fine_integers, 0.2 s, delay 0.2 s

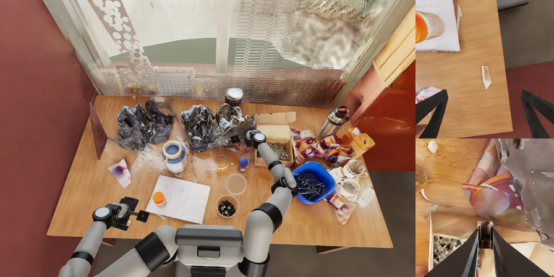R 604 -214 140, 23 1 -97, 95 19 23, 17. L 142 363 236, 0 0 -100, -98 21 0, 88. Camera -97 -5 1335, 51 2 -86, 3 -100 -1
60439,-21369,14040,18850,22797,2389,1659,14156,36314,23578,19699,-24433,-2,8819

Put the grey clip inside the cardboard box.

61136,-27581,13498,19283,21514,2439,164,14139,36297,23554,19701,-24429,6,9000
